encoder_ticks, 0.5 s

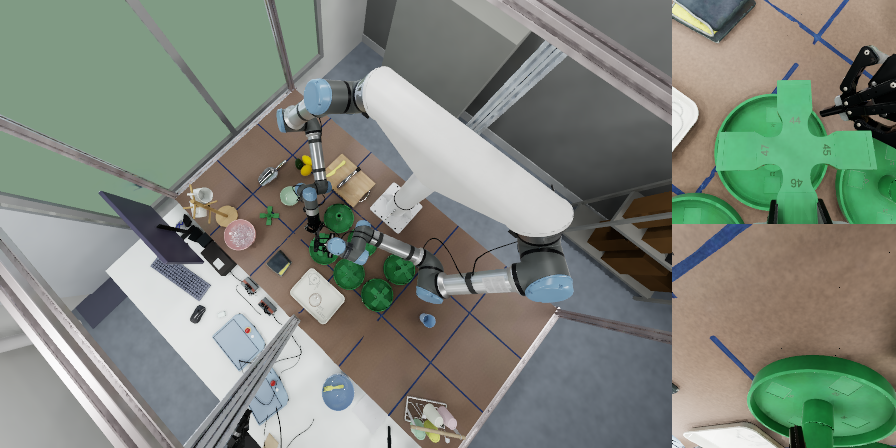R joints 36 -80 92 -22 98 192, 507 -264 94, 45 50 -74, -84 51 -16, 0. L joints -33 -162 -67 -92 -115 -16, 502 -146 205, 2 -16 -99, -81 -59 8, 32. Camera 554 -51 1503, -13 -12 -98, -67 74 0
2462,1132,3090,1793,3169,4231,0,1670,208,1281,1001,740,1863,32

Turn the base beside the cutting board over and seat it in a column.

2479,1238,2913,1839,3248,4326,0,1676,170,1370,1044,771,1975,0
